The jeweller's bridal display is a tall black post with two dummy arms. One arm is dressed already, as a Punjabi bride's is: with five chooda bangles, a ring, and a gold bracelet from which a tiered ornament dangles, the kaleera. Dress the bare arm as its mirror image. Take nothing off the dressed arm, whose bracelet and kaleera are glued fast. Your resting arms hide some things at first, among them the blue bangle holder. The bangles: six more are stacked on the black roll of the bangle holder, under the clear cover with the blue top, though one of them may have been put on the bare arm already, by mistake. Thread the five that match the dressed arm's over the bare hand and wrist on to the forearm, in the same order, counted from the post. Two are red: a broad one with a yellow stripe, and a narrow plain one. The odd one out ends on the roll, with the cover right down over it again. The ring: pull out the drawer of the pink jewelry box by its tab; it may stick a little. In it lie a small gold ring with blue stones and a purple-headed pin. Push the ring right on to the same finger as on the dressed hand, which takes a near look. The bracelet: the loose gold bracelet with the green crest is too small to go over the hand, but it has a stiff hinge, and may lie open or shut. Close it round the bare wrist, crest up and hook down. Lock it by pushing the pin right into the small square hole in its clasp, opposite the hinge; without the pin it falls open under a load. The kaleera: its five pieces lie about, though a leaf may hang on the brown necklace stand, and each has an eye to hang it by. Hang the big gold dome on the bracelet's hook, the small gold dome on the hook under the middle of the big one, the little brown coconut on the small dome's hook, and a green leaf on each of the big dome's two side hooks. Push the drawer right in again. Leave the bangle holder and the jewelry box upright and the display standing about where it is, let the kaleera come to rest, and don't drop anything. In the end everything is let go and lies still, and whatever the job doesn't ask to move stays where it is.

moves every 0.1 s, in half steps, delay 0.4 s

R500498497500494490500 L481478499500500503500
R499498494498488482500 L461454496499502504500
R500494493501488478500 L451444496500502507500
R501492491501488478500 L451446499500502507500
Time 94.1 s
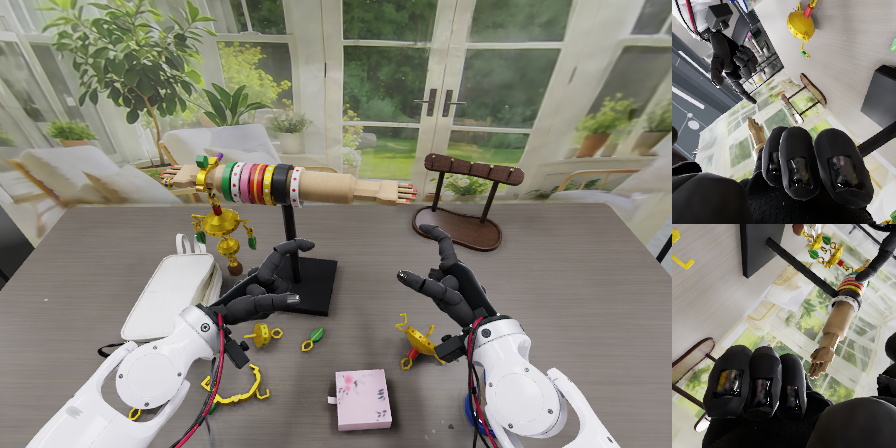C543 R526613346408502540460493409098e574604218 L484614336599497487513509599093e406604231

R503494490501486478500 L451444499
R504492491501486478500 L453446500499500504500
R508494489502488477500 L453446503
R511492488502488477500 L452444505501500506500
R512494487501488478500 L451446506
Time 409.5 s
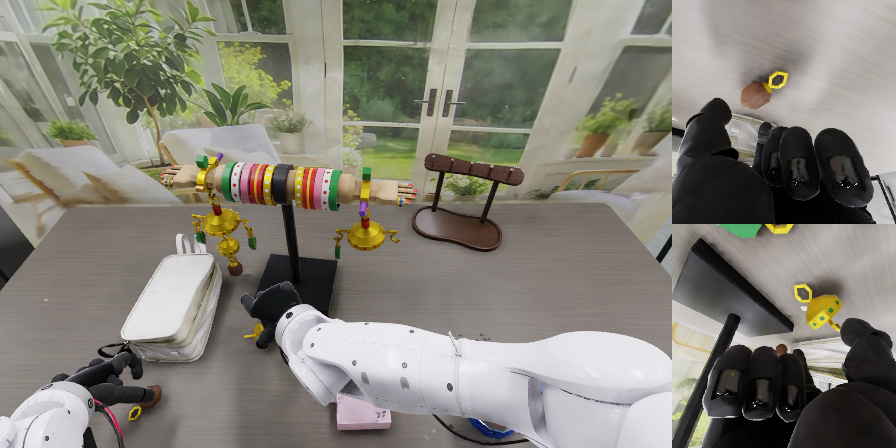C543 R460654346460591509530522407061e557584281 L410657314551584518433525570046e392589203

R500518497 L503516500
R500518497 L503514500
R498518496 L503514500
R500516497 L502512501
R500510497500498500495 L502508501500500500495
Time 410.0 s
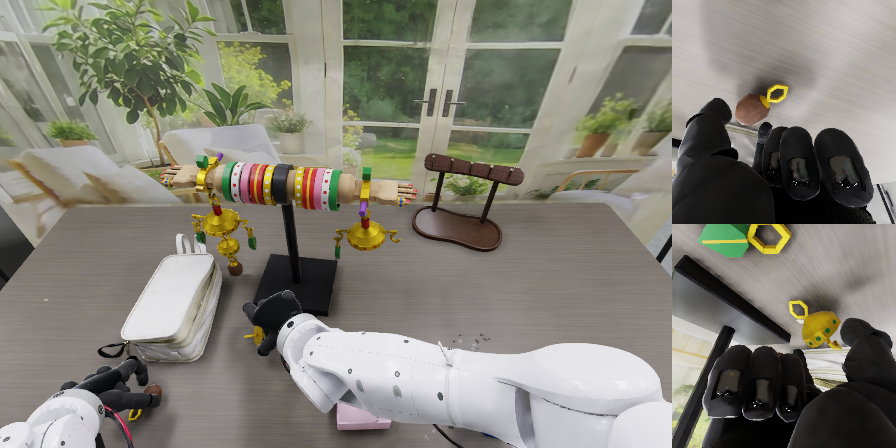C543 R460659346460591509530522407061e555586279 L410661314550584518432525569046e394591204

R500506497500498500495 L502502501501500498495
R500502497500500500489 L503500502501500498489
R500500497500500500489 L502500501500500500489
R500500497499500502489 L500500500500500500489
R500502497499500502489 L503500500500500500489
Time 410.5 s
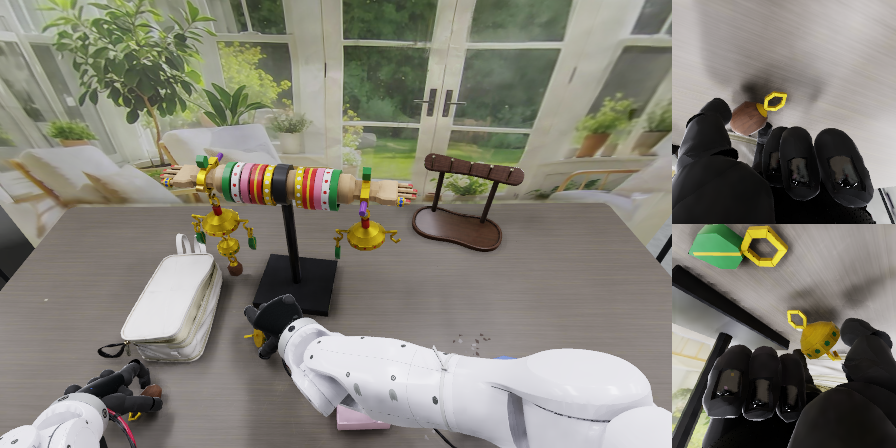C543 R460662346460591508530522407059e554587279 L410664314551584518433525569044e394592204

R501502498500500500489 L501500498500500500489
R503502500500500500489 L501500498500500500495
R502502501500500500495 L500500500500500500495
R502502501500500500495 L500500500500500500495
R502502501500500500495 L500500500500500500505
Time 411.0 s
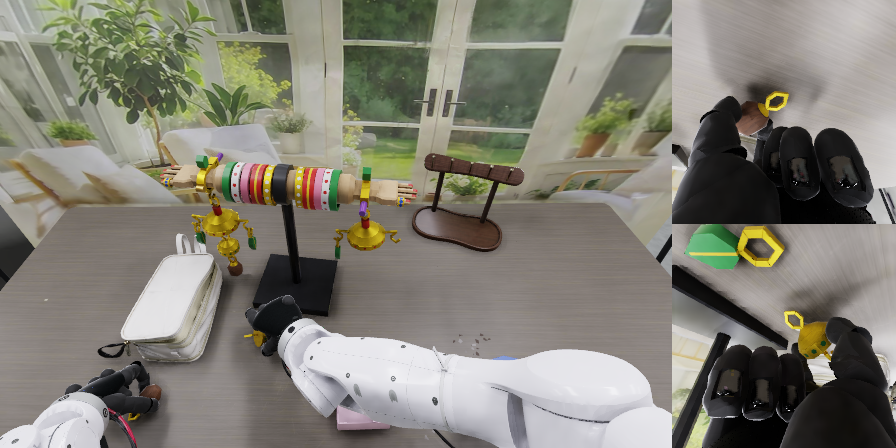C543 R460662346460591508530522407043e554587279 L410664314551584518433525569032e395592204

R500500500500500500505
R501500498
R501500498
R500460500 L500460500
R500420500 L500420500
R496414499517490500500 L503424502513506512500
R497436493530482499500 L507456500525510523500
R504460481534480497500 L515480489524512525500
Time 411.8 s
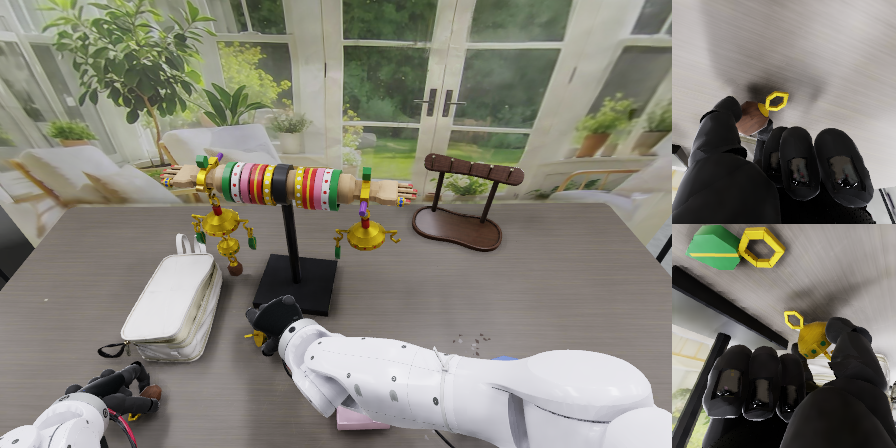C543 R460661345460591508530521407043e555587279 L410663314551584518433526569032e394591204

R507460480534480497500 L521482488524512522500
R505458479534478497500 L520480490525512523500
R505458479535478496500 L521482488525512523500
R506458477535480496500 L521482488525514523500
R506458475534480497500 L521482488525514523500
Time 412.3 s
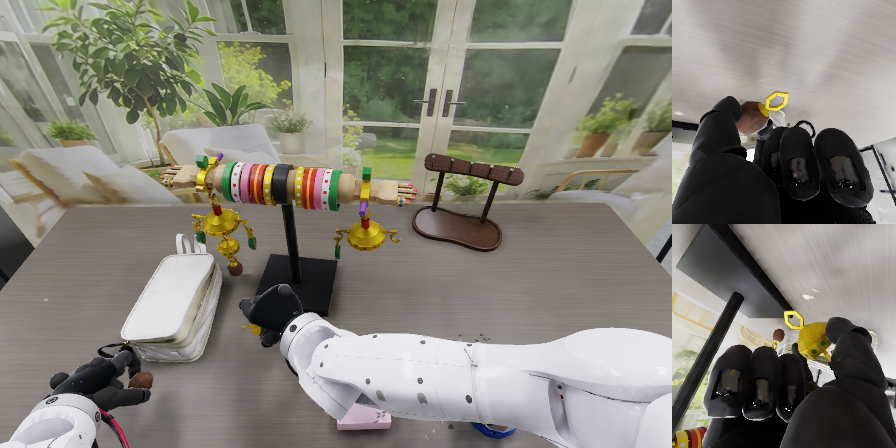C543 R461646343460589523542540418043e564581281 L412649314537587531436500577032e392587198

R507456473534478497500 L518484488524514525500
R507456473535478496500 L519484487525514523500
R507456473535480496500 L519482487525514523500
R507456473534480497500 L519484487524514522500
R508456471534478497500 L520482490524514522500
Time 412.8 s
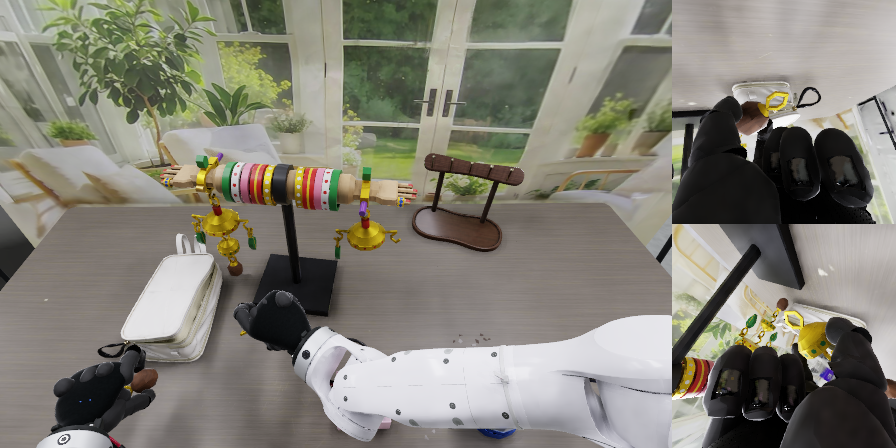C543 R463636337457580542556560443043e570577282 L416642313523584549449468580032e394585193

R510456473534478497500 L520482490525516523500
R508456471534480497500 L520482490525516523500
R508454471534480497500e527486493 L518482488524516522500e516506492
R508454469535478496500e530490489 L520480490524516522500e515506493
R512454474534480497500 L516480492525516523500
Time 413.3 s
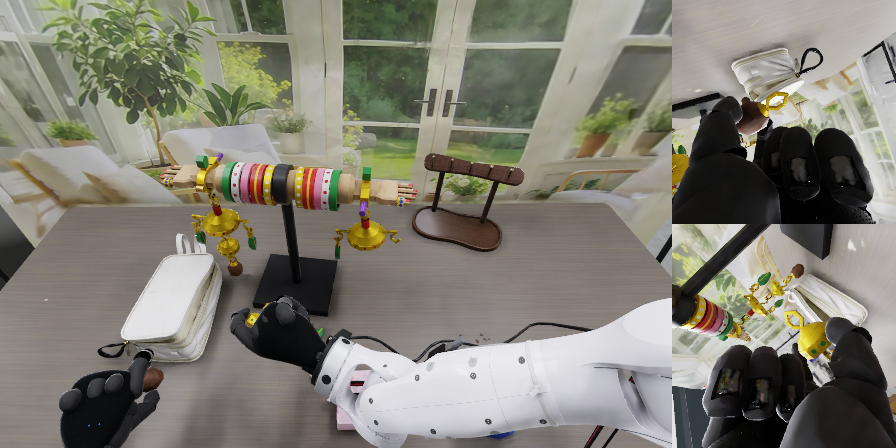C543 R465626330450566556566571475043e576571283 L422636311514574566469440574032e396584191

R510454473534480497500 L517478493524518525500
R510452473534480497500 L519478494524518525500
R508452471534480497500e527488487 L520476492525518523500e505508504
R508452471534480497500e529492484 L520476492525520523500e508508503
R510454475533482499500 L516476495524518522500
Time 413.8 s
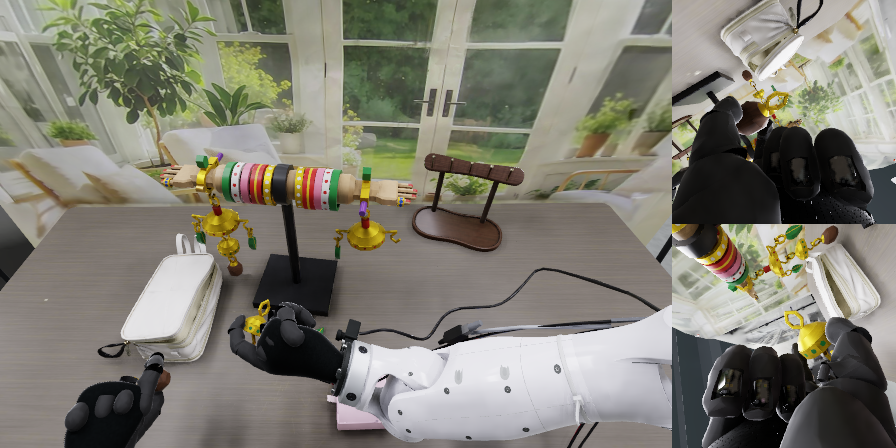C543 R467616322441549564570571510043e582567281 L427630308511560579494421561032e398586190

R510454473534480497500 L515476496522518524500
R508450471536480499500 L518474496524520525500
R508450471536478499500e522488486 L518472496524522525500e497504510
R508452471534478497500e525492483 L518474496522522524500e499506509
R509452477534482497500 L515474496522518524500
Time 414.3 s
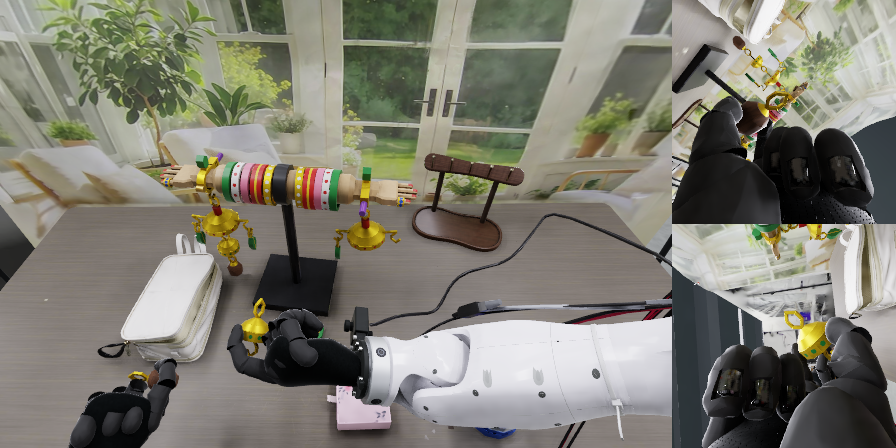C543 R469605315431532565567560543043e588563279 L433624306515544588521411541032e397587192

R507452473534480497500 L518472496522520524500
R507450473536480499500 L518472496522522524500
R508450476536480499500e516484492 L518472496523522526500
R509450474536478499500e515488489 L518472496523522526500
R508450476536480499500 L519470494521524525500e480492518
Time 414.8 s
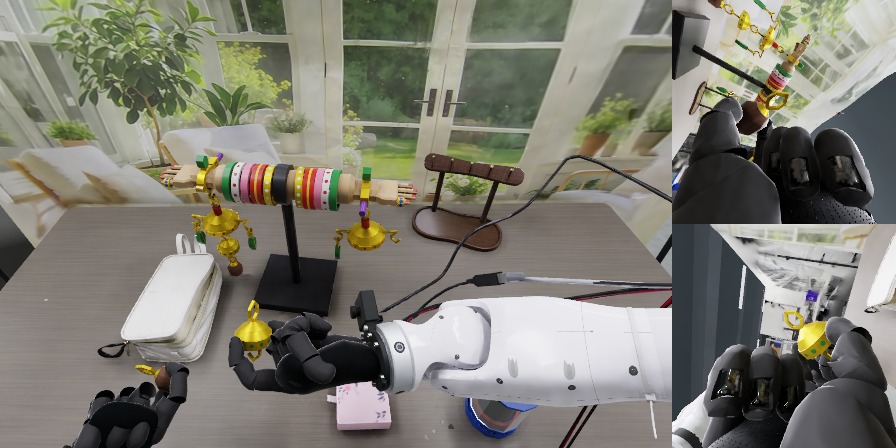C543 R472595308420515558558541570043e592559277 L439617304525530592545412517032e395587195

R507450473536480499500 L519470494520524527500e480490518
R507448473536480499500 L518470496518522526500
R507450473537480497500 L520468497518524526500
R507450473537478497500e509486494 L521470495518524526500
R507450473536478499500e506490495 L521470495520524527500
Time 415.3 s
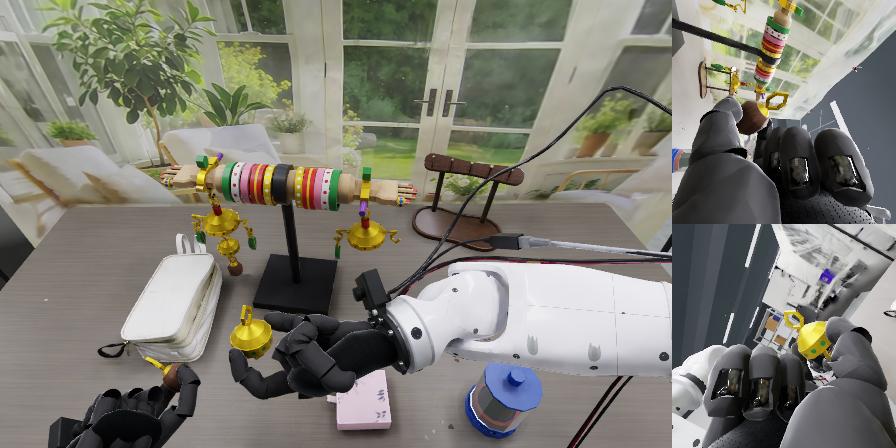C543 R474585301411502545544514588043e595554276 L444611301538521590564424490032e389585200

R502466487520488500500 L521472495517524527500
R500484493507496500500 L521470495517524527500e455460542
R500494497 L521470495517524527500e453454545
R500496497 L522474494516526529500
R500498497e501516496 L524474495513526529500
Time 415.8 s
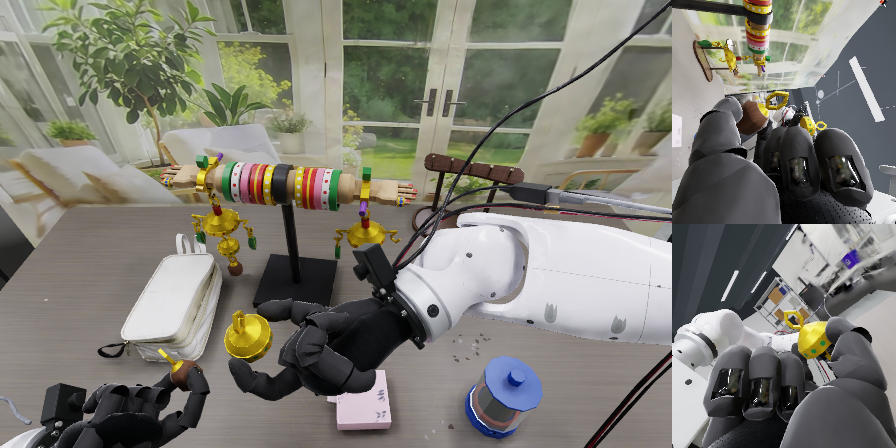C543 R476575295405494529530488595043e597550276 L449605300552518584575444465032e382580207

R500498497e502518494 L522472496516524529500
L521474495516524529500e465446551
L521476495513524529500e465438556
L515486496508516520500
L514486498505512516500
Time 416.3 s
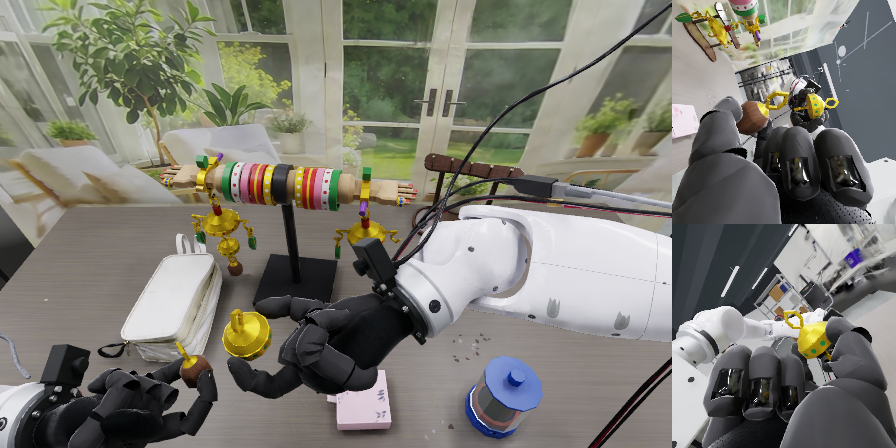C543 R475575295405493529530488595043e597550275 L455599298564522574576469443032e373571216

L512490497507514517500
Re499518494 L514486498509516519500e487464535
Re500520493 L508490499505508511500e487466528
L508492499503508512500
L511492495504510515500
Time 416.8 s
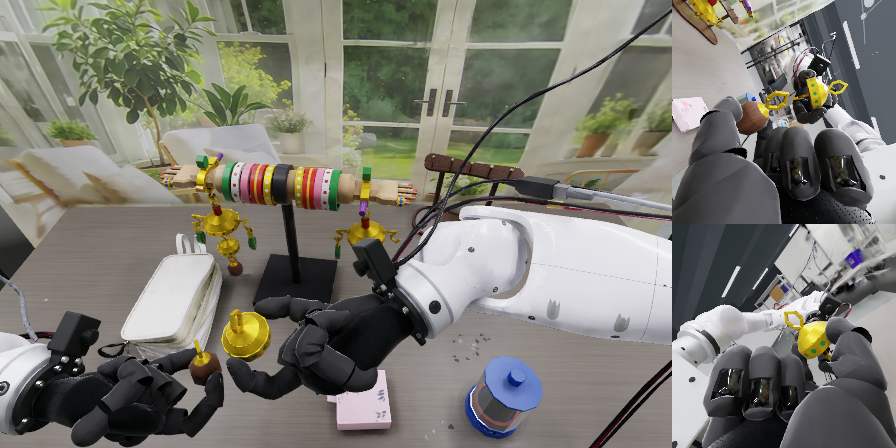C543 R475574295404493529529488595043e597552275 L459595297569530566571488431032e369562225

L514488498507512517500
L511490498507512515500
L507490500505508506500e498492516
L503494502e497486510
hold
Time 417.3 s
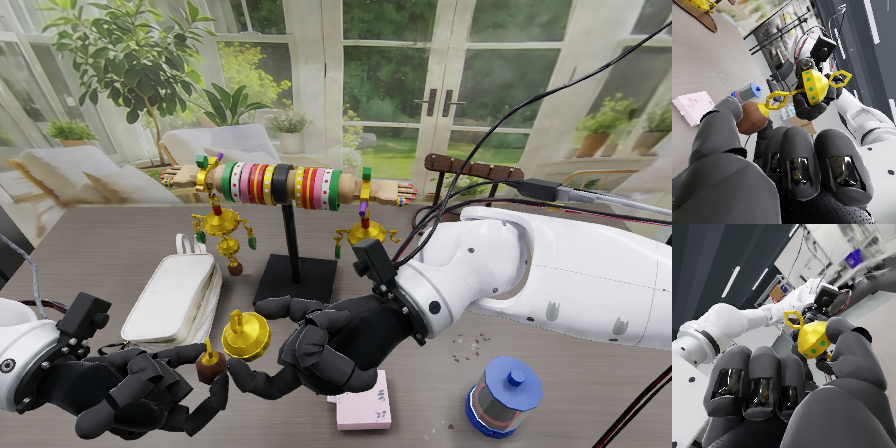C543 R475574295404493529529488595043e597554274 L461594297570536561566498425032e367558230

hold
hold
hold
hold
hold
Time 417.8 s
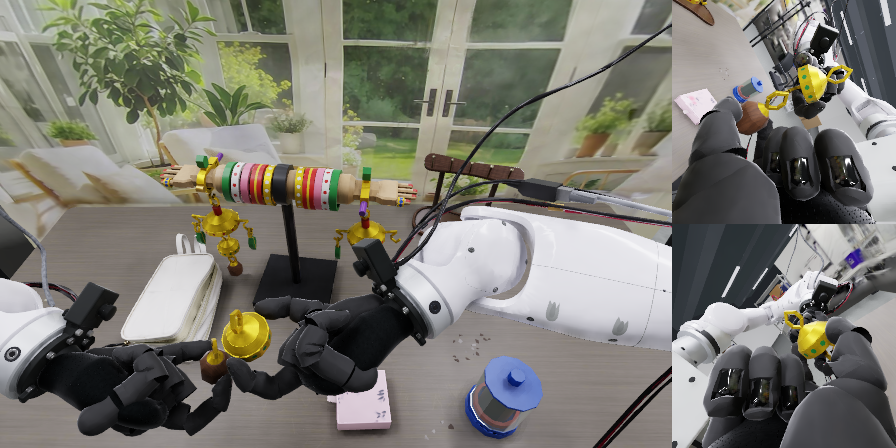C543 R475574295404493529529488595043e597554274 L462593296572537559563503422032e367558233

hold
L511498498500500503500
L521494498502502504500
L530490497502504504500
L531490498502504504500
L531492495e504510518
L528494496e501502516
L521498495
L514498498
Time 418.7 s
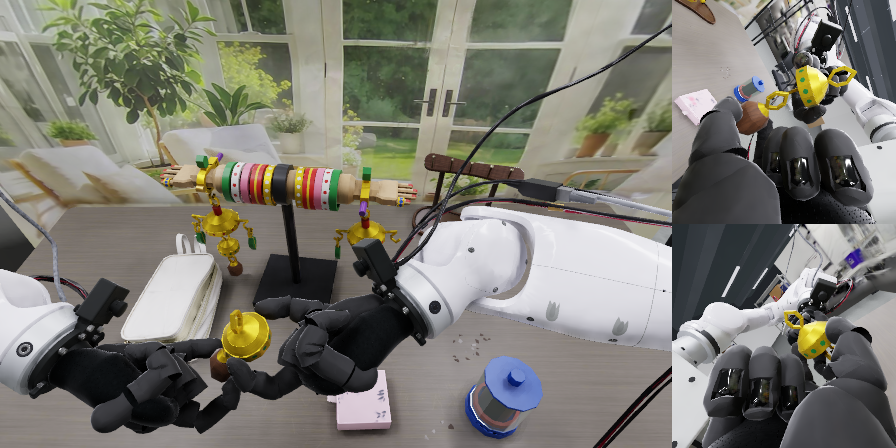C543 R475574295404493529529488595043e597554274 L467592297570540559562506422032e368560234

L514502498
L516504499
L514504498
L508504499e500496507
L506508499e499492509
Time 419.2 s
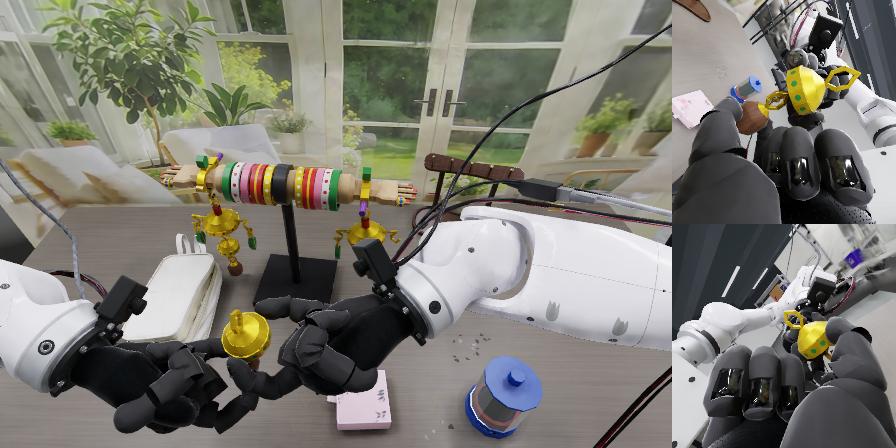C543 R475574295404493529529488595043e597554274 L471591296571539559561507421032e369562237

L503506500
L502504501
hold
hold
hold
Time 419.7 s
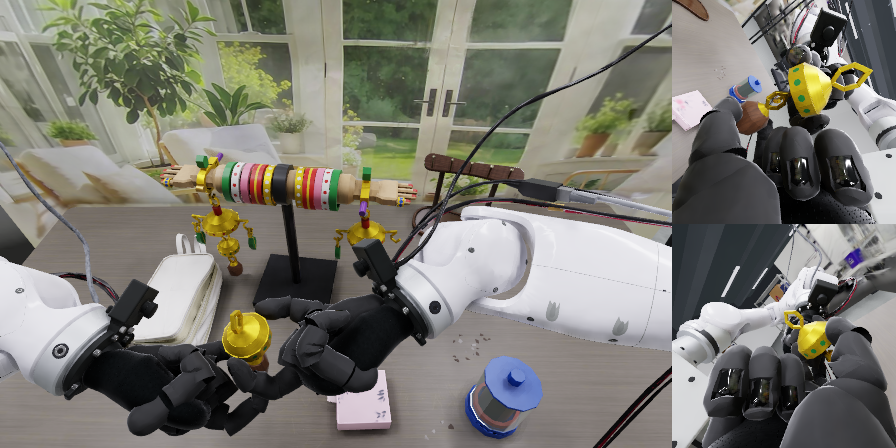C543 R476575295404494529529488595043e597554274 L473592296571539558561506421032e370563238

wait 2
L500506500
L502508501
L502506501500500500522
L500502500500500500522
L498500499500500500513
hold
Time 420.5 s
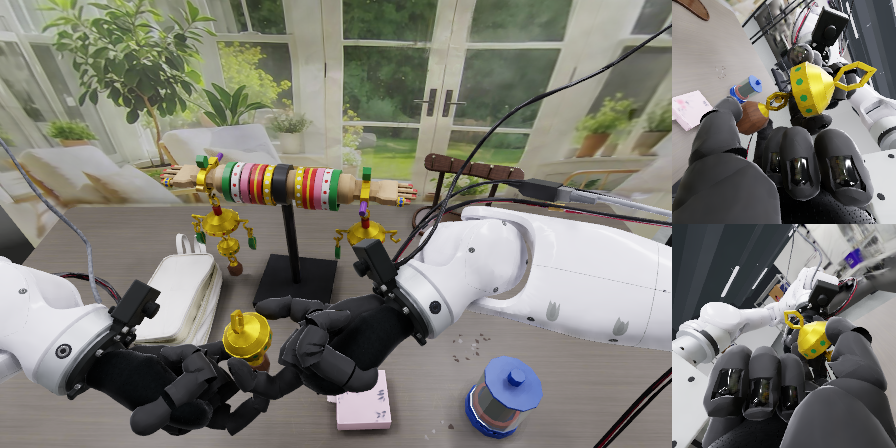C543 R476575295404494529529488595043e597554274 L473593296571539559561507421032e370564238

hold
hold
hold
L487512491
L474524481
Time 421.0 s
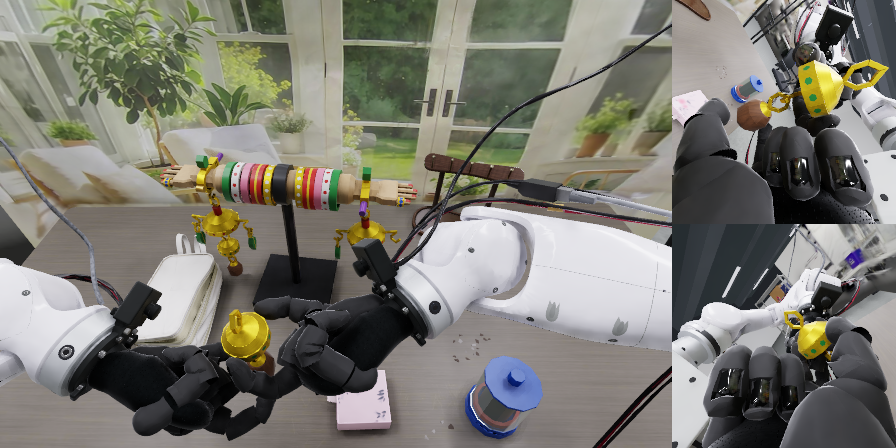C543 R475574295404493529529488595043e597554274 L473594296571539559561507421048e370563238

L466532475
L466532475
L465526490485494494500
L466520503473488486500
L465516514470486483500
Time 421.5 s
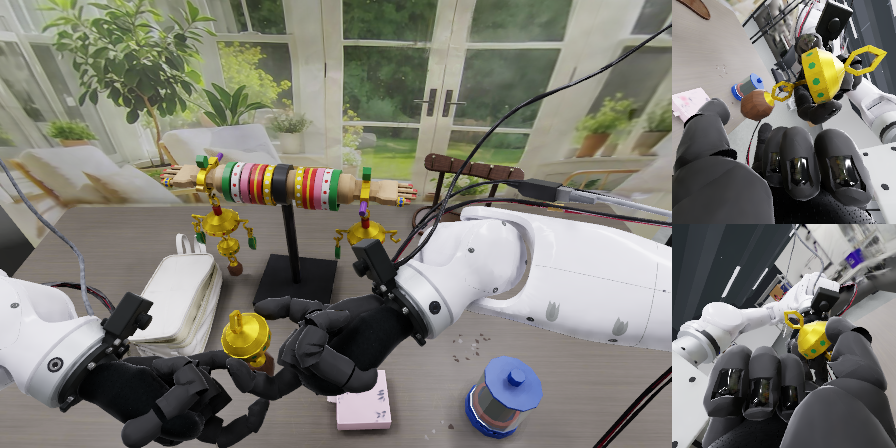C543 R475574295404493529529488595043e597554274 L469597293571538559561507421048e368560236

L466514520470486483500
L468510527470484483500
L470508528468484482500e504512505
L471504531468486482500
L470502535471486482500
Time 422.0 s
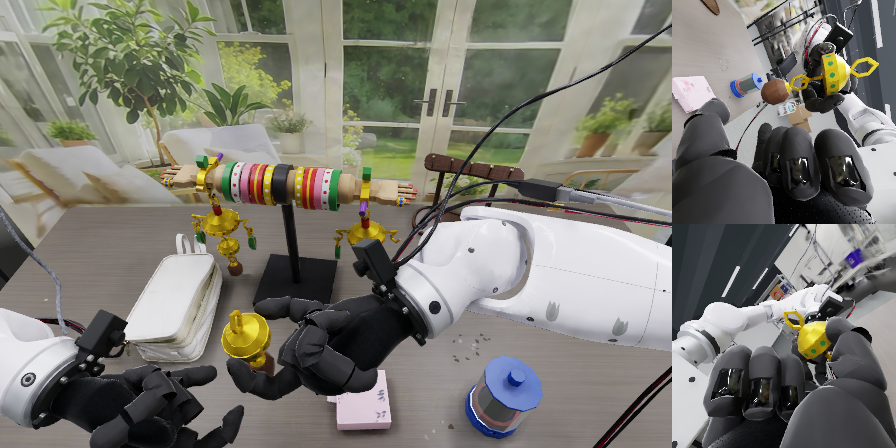C543 R475574295404493529529488595043e597554274 L462600294571541557567487427048e367555233

L472500539471486482500
L472500539471486482500
L472498539471484482500
L472498539471484482500
L472500539471486482500
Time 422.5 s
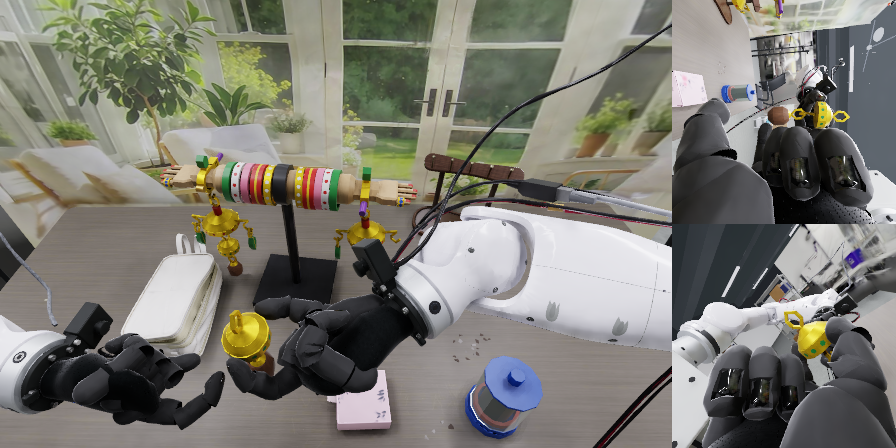C543 R475574295404493529529488595043e597554274 L454600303571545555571455446048e368560234

L472498539471486482500
L473498537471486482500e504510508
L474498536471486482500
L473500534470486481500
L473500534470486481500
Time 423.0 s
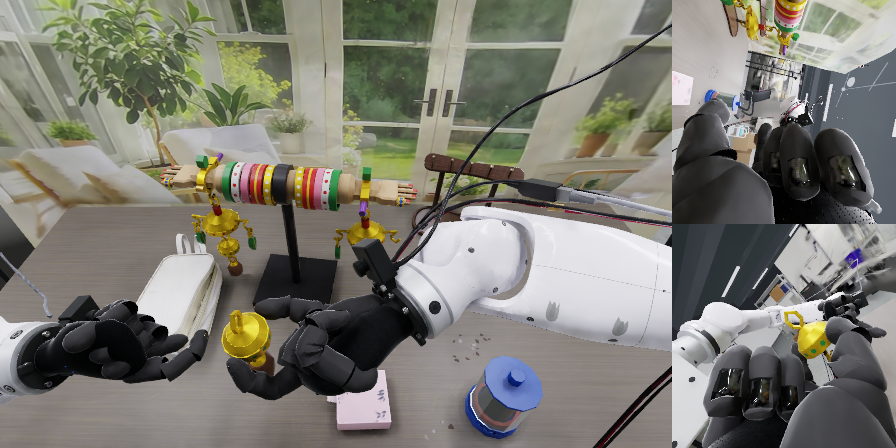C543 R475574295404493529529488595043e597554274 L447599313571547553567432471048e370565235

L483502520483492490500
L485504517486492492500
L483502520481490489500
L483502520481492489500
L492500511490496493500
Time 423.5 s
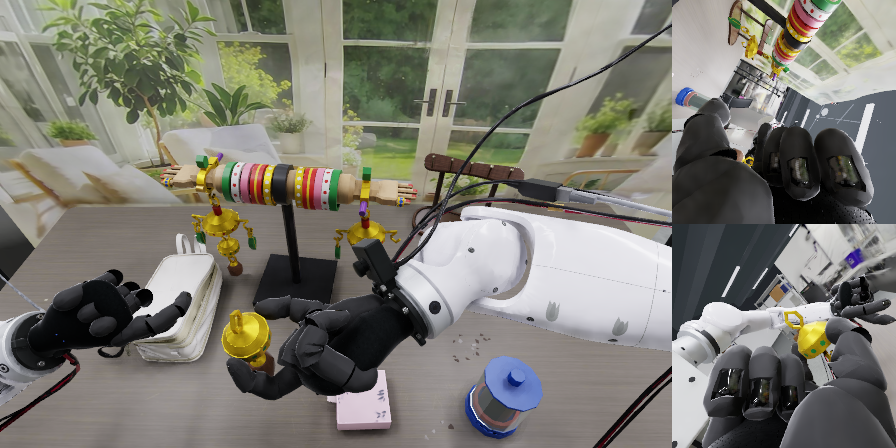C543 R475575295404493529529488595043e597554274 L441598320573548550558419494048e371567235

L493500510492496494500
L492500511490494493500
L490502510490494493500
L490502510490496493500
L492500511489496495500
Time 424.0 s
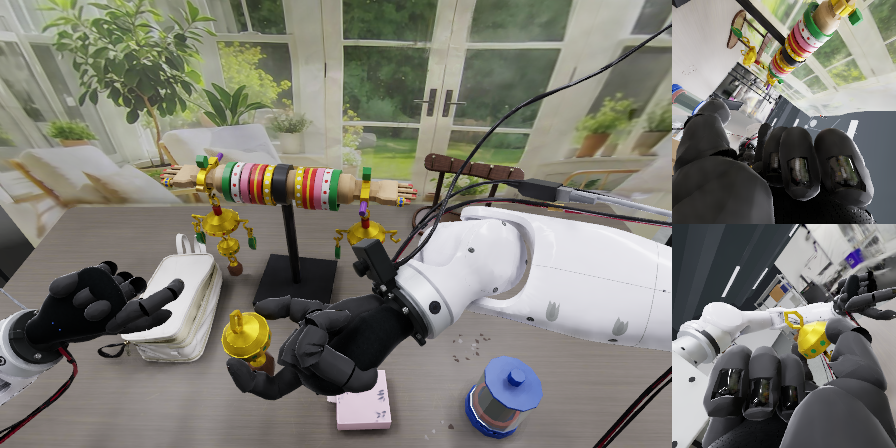C543 R475575295404493529529488595043e597554274 L437598324573548548551414508048e371567235

L492500511491496496500
L496500505495498496500e503510492
Le503510492
hold
hold
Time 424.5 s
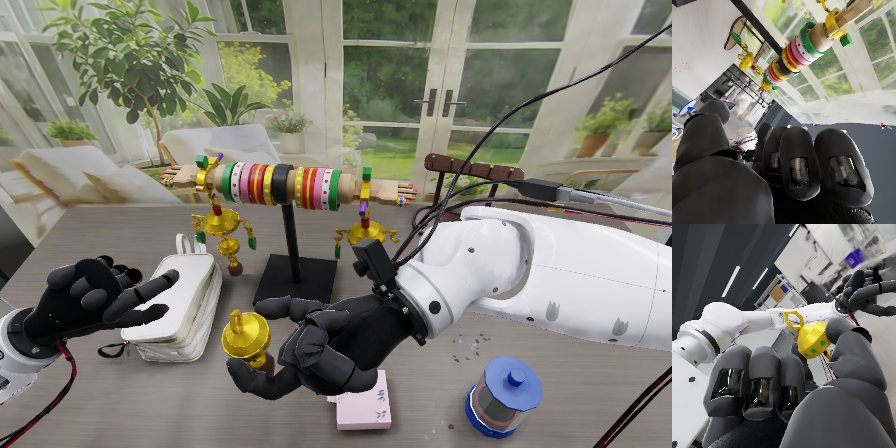C543 R475575295404493529529488595043e597554274 L435598327574548547546413517048e371568235

hold
R499500502e499500502
R494502508497504500500e498502503
R488504516492510501500e495504504
R482510524488514503500e494506505
R479518532483518503500e491510506
R478524541482524502500e490512507
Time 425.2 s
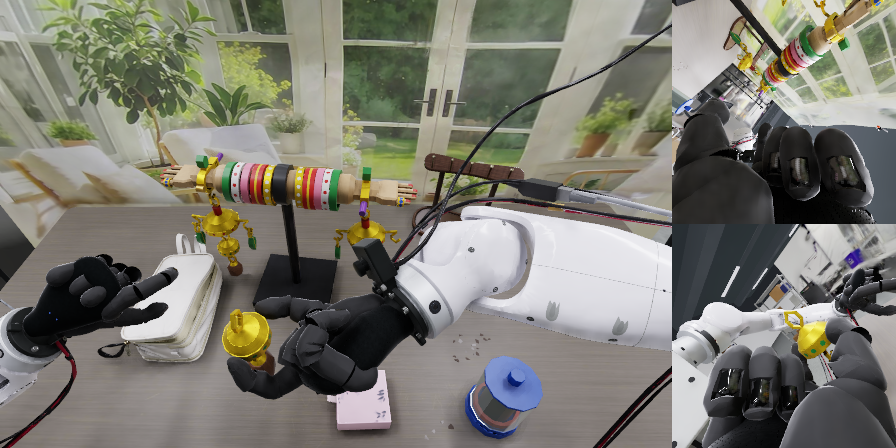C543 R475574296405493530531488594043e597554274 L435598327574548547545413519048e372569234

R476530550480528500500e487514508
R476540557480530500500e486516509
R479548564480534500500e483516510
R485558568478538499500e483518510
R491568570480542498500e481518509
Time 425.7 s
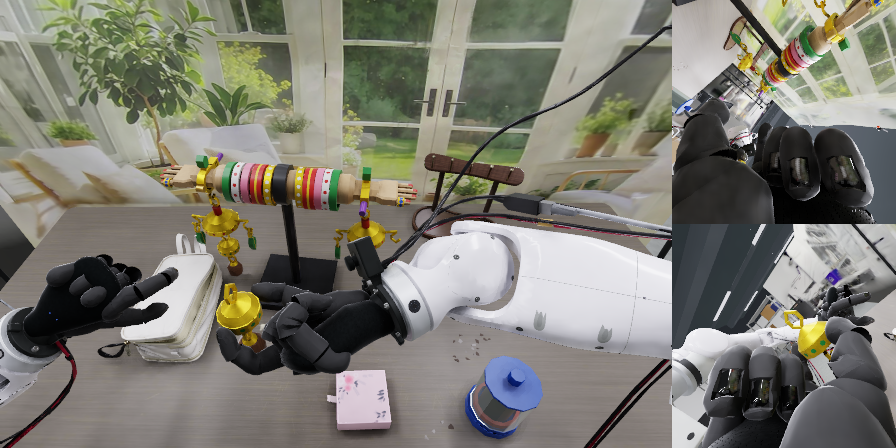C543 R470578306413497549549501587043e595556276 L435598327574548547545413519048e372569234

R499578573481544496500e481520509
R507584572485546494500e479522509
R517590569489548492500e479522509
R526594563490548490500e477522508
R535594557494546488500e477524508
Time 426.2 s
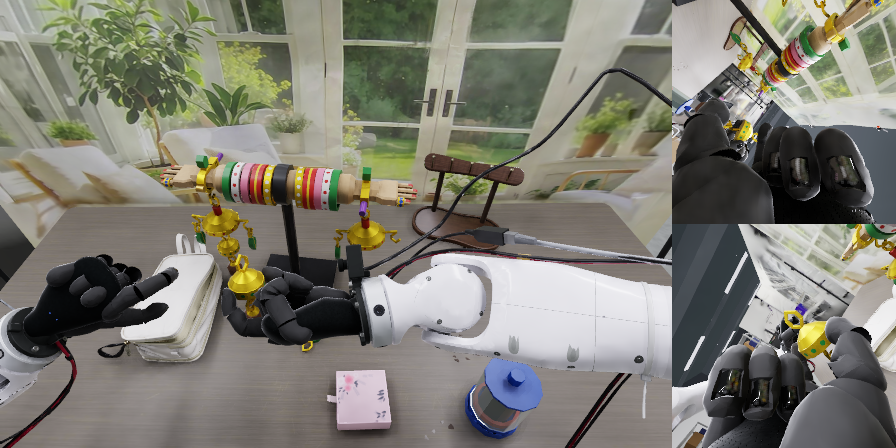C543 R468590324433506574574513566043e592560278 L435598327574548547545413519048e372569234

R544592552498546486500e475524507
R552586545502546484500e475524507
R557578534505544484500e476524505
R560568526509542484500e475524504
R562560517513540482500e475524504
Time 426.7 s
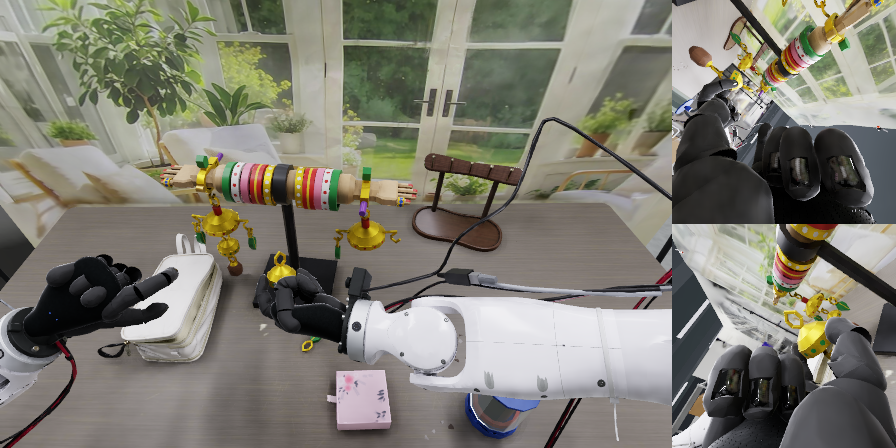C543 R477614344477516596597508522043e586565280 L435598327574548547545413519048e372569234

R560548509516536482500e475522504
R559536501518532481500e476520502
R555526495520530482500e479520502
R547516490520526482500e480520500
R541508485519522484500e480518500
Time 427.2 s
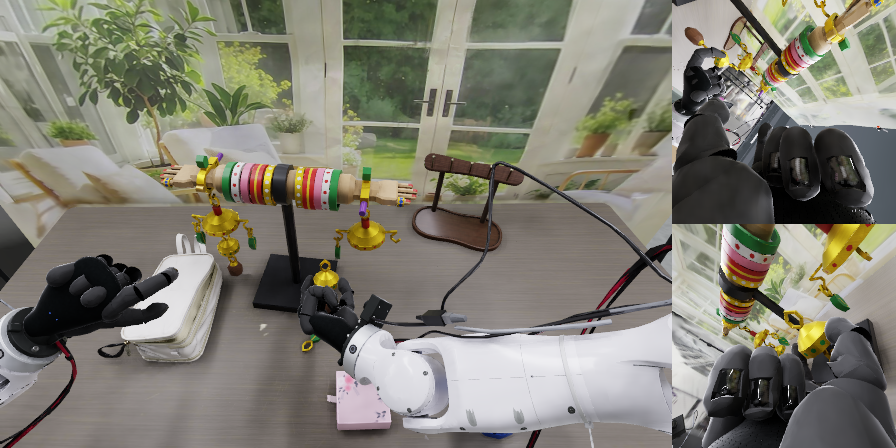C543 R494628352518506598598494482043e580570281 L435598327574548547545413519048e372569234

R535500483521518485500e483516500
R528498481519516487500e483514500
R522496479518512488500e484514498
R517494480516510492500e486512499
R512494484513508492500e488510499
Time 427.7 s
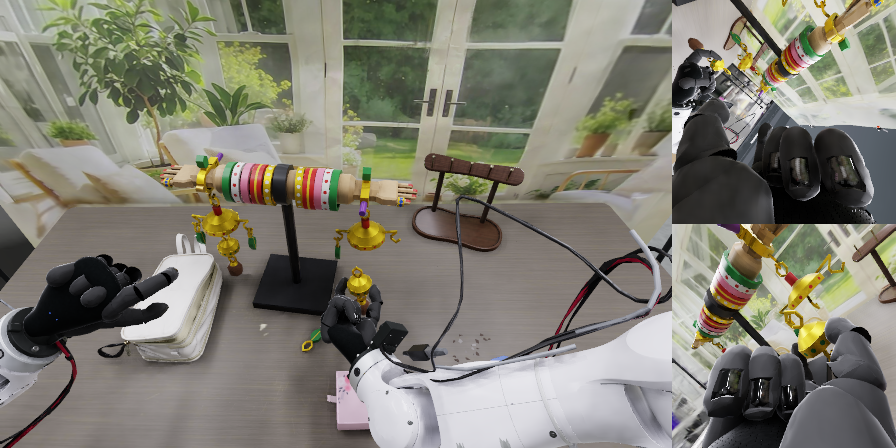C543 R508630351540483590589486458043e576574281 L435598327574548547545413519048e372569234

R505496486509504494500e491508499
R501500491e496504499
R499502494e496502499
R498502496
hold
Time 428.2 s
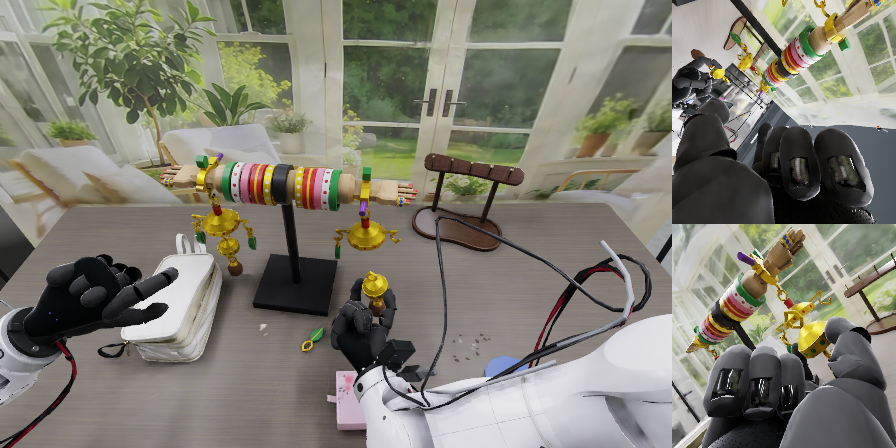C543 R512628348546468583584486448043e573577281 L435598327574548547545413519048e372569234

hold
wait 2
R504508522
R510516544
R515516558
R515514558
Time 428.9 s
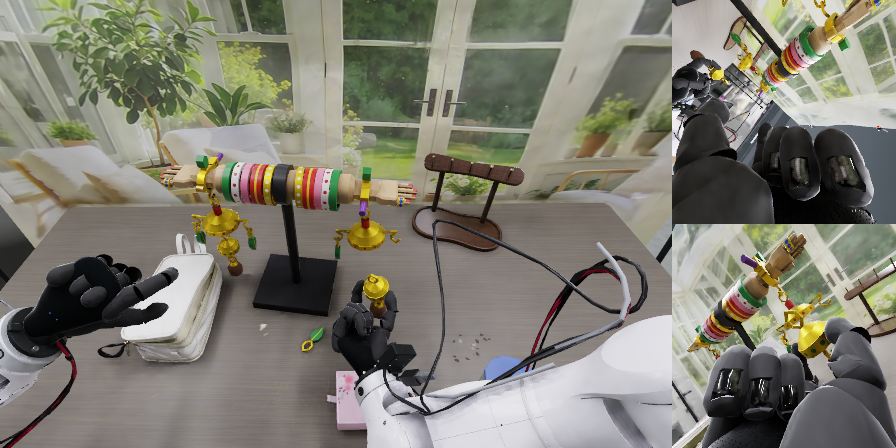C543 R512628347546468583584486448043e572577281 L435598327574548547545413519048e372569234

R513514554
R513512547
R510512537
R506506519
R504506515
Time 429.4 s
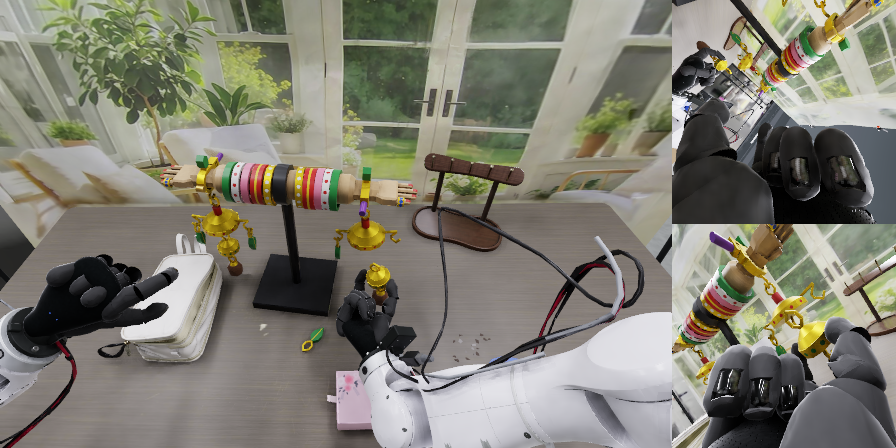C543 R515632359545468583584486448043e570578282 L435598327574548547545413519048e372569234

R503508517
R506506519
R504504515
R505506514
R504506515
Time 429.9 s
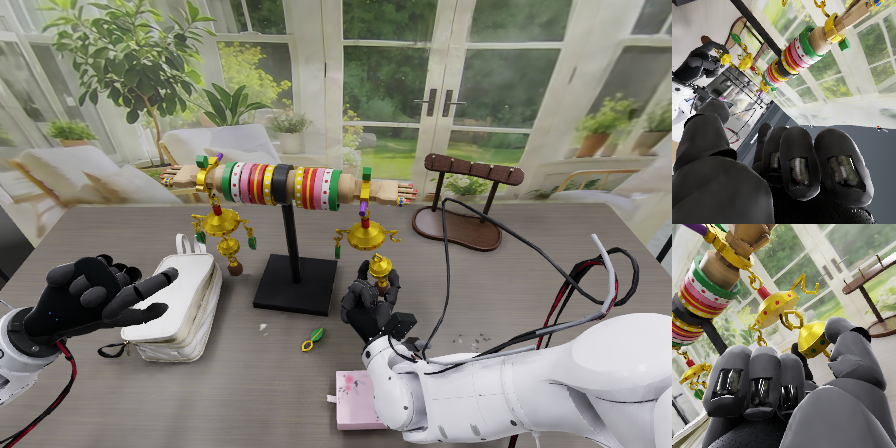C543 R516634365545468583584486448043e567579282 L435598327574548547545413519048e372569234

R504506515
R503502510
hold
hold
hold
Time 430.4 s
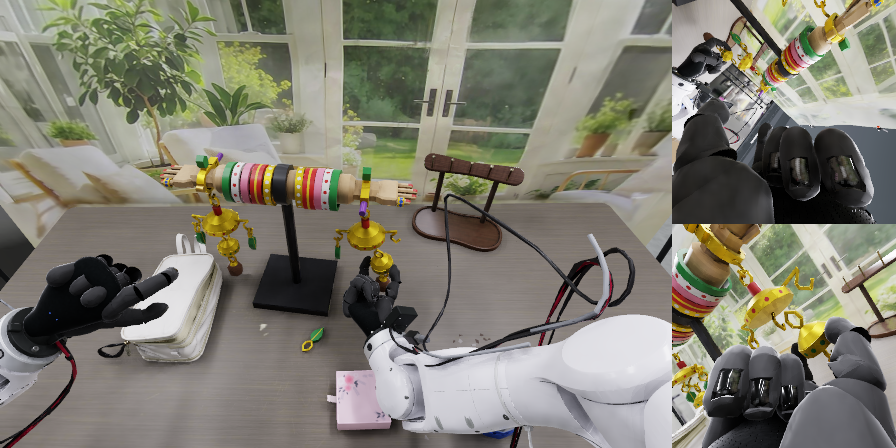C543 R517635369546468583584485448043e565579282 L435598327574548547545413519048e372569234

hold
R500500517
R499496532
R497490538
R497490535
R497490528
R491494516
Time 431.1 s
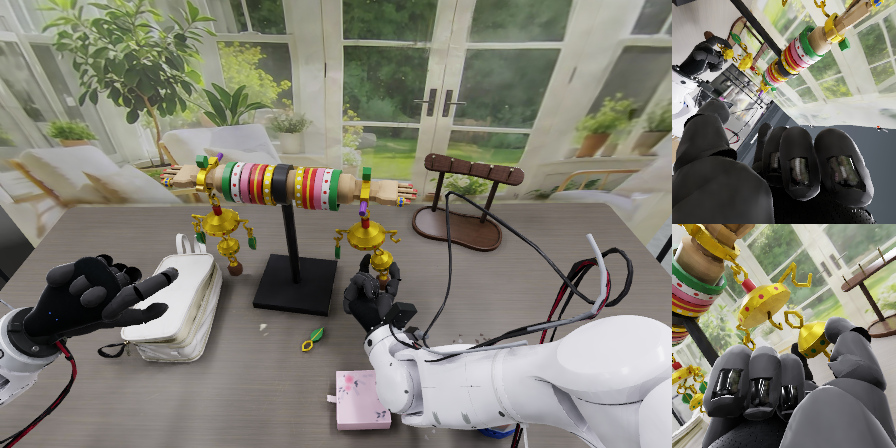C543 R518636372546468583584485448043e563580283 L435598327574548547545413519048e372569234

R487496508
R483498503
R484500501
R483500503
R483500503
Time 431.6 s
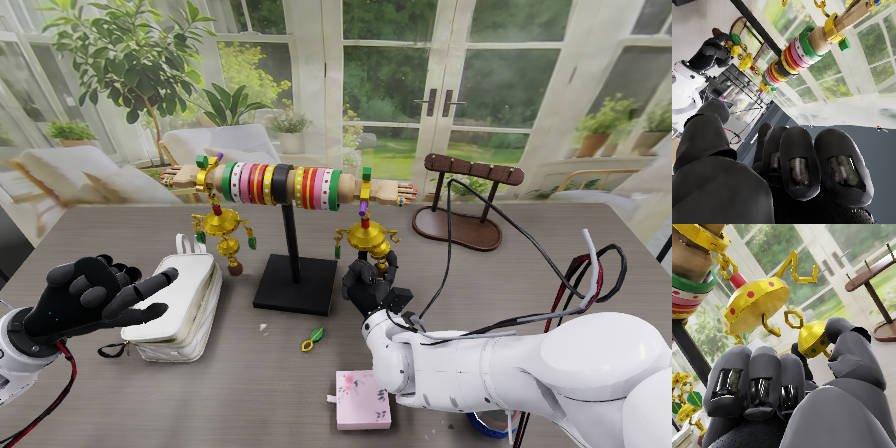C543 R516634377546468583584485448043e560580283 L435598327574548547545413519048e372569234

R489500502
R496500499
hold
hold
hold
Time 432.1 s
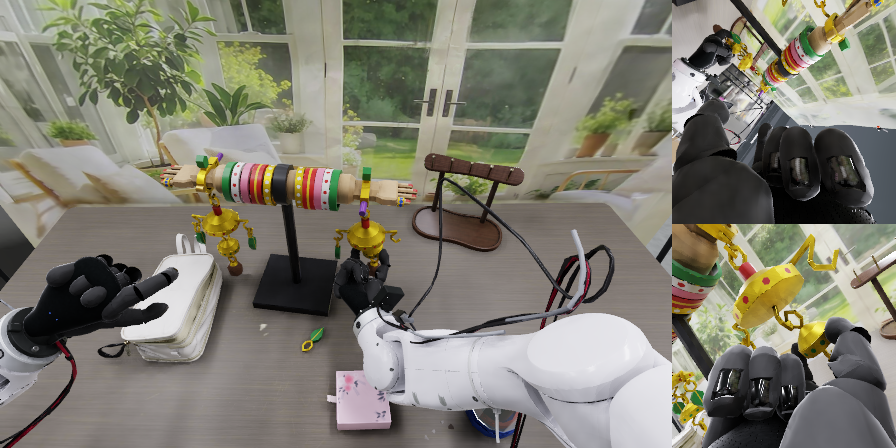C543 R513634378546468583584486448043e557581284 L435598327574548547545413519048e372569234

hold
R500498490
R499498484
R499498484502500501500
R499502487
R499508487
R498510486
R497510490
